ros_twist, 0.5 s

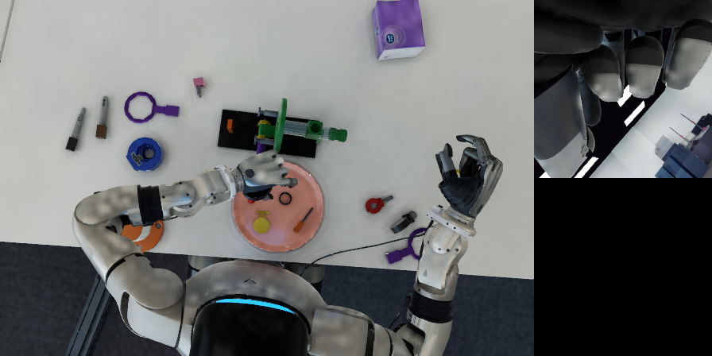R 301 -277 271, 80 57 -20, -58 62 -53, 14, tips -10 -84 122, -12 -110 122, -1 -82 78, 13 -84 74, 29 -88 66. L 211 -25 80, -34 -47 -81, 60 -77 19, 35, tips 19 66 134, 18 114 133, 20 80 83, 32 82 74, 44 86 63. Camera 132 -11 899, 12 2 -99, 13 -99 0

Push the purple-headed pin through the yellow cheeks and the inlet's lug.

right_twist: {linear: {x: 0.000, y: 0.000, z: 0.000}, angular: {x: 0.00, y: 0.00, z: 0.00}}
right_gripper: {position: 0.017}
right_thumb: {thumb_x: 0.000, thumb_y: 0.000, thumb_z: 0.000}
right_index: {index_x: 0.000, index_y: 0.000, index_z: 0.000}
right_middle: {middle_x: 0.000, middle_y: 0.000, middle_z: 0.000}
right_ring: {ring_x: 0.000, ring_y: 0.000, ring_z: 0.000}
right_little: {little_x: 0.000, little_y: 0.000, little_z: 0.000}
left_twist: {linear: {x: 0.037, y: 0.006, z: 0.067}, angular: {x: 0.17, y: -0.51, z: -0.37}}
left_gripper: {position: 0.027}
left_thumb: {thumb_x: 0.001, thumb_y: 0.003, thumb_z: -0.001}
left_index: {index_x: 0.000, index_y: 0.000, index_z: 0.000}
left_middle: {middle_x: 0.000, middle_y: 0.000, middle_z: 0.000}
left_ring: {ring_x: 0.000, ring_y: 0.000, ring_z: 0.000}
left_little: {little_x: 0.000, little_y: 0.000, little_z: 0.000}
